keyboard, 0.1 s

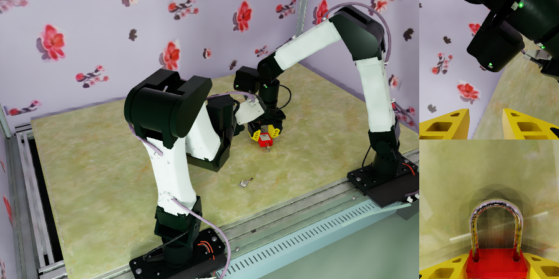R 166 678 967, -1 100 0, 98 1 19, 38. L 56 505 875, 20 1 98, 54 83 -12, 26. Camera 693, 0 58 81, 100 0 0

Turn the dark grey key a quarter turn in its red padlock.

R> x38
